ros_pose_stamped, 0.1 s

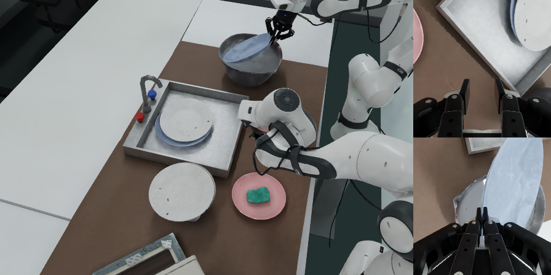R 408 -482 288, 28 8 -96, 95 -18 26, 4. L 396 -27 227, 29 -37 -88, 70 -55 46, 32. Camera 301 799 1192, 19 -60 -77, -96 -29 0
right_pose: {position: {x: 0.4077, y: -0.4816, z: 0.2884}, orientation: {x: 0.755, y: 0.639, z: 0.133, w: 0.062}}
right_gripper: {position: 0.0044}
left_pose: {position: {x: 0.3957, y: -0.0270, z: 0.2266}, orientation: {x: 0.879, y: 0.411, z: 0.053, w: 0.237}}
left_gripper: {position: 0.0322}

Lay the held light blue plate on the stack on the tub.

right_pose: {position: {x: 0.4038, y: -0.4401, z: 0.2833}, orientation: {x: 0.723, y: 0.664, z: 0.175, w: 0.079}}
right_gripper: {position: 0.0000}
left_pose: {position: {x: 0.4080, y: -0.0436, z: 0.2440}, orientation: {x: 0.855, y: 0.444, z: 0.046, w: 0.263}}
left_gripper: {position: 0.0318}
